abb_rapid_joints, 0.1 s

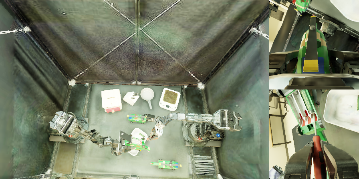R joints -12 -14 45 76 46 -35, -71 -99 196, -58 62 -53, 57 -15 -81, 13. L joints -22 11 49 -26 -57 167, -104 1 180, -2 -100 -9, 90 2 -44, 52. Camera -216 -3 1244, 43 1 -90, 3 -100 0
T_ROB_R: MoveAbsJ [-12.5,-13.5,45.3,75.9,45.8,-34.8], vmax, fine, tool0;
T_ROB_R: g_MoveTo 13.4;
T_ROB_L: MoveAbsJ [-21.9,10.5,48.6,-25.8,-56.8,166.6], vmax, fine, tool0;
T_ROB_L: g_MoveTo 52.5;

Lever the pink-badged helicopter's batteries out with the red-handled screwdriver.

T_ROB_R: MoveAbsJ [-10.1,-15.5,54.4,98.2,40.3,-55.8], vmax, fine, tool0;
T_ROB_R: g_MoveTo 0.0;
T_ROB_L: g_MoveTo 10.5;
